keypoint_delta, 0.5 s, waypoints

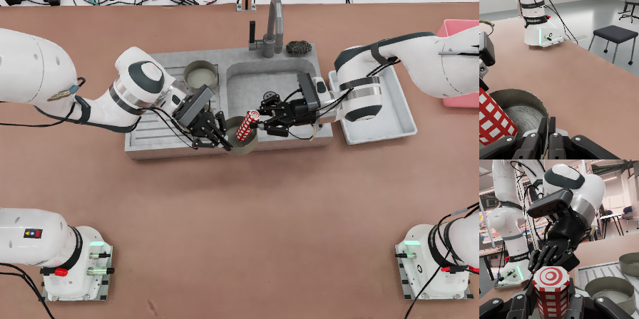R 29 803 432, -99 3 -15, -15 19 97, 38. L -41 841 367, 71 52 -48, -56 1 -83, 7. Camera 1037, -1 93 36, 100 1 0

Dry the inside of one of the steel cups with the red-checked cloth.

R456500490496510530507496456 L499501499503501505495501493
